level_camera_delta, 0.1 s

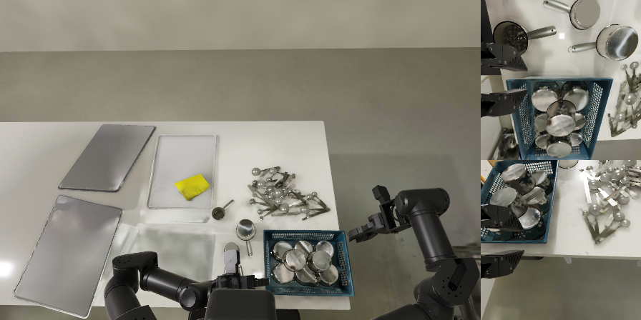R 420 1169 279, -42 90 -13, 90 43 0, 34. L 44 1168 121, 44 89 15, 90 -44 -1, 33. Camera 1293, -2 88 48, 100 2 0

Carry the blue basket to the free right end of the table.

R505495501500501499501 L496495497500500500501
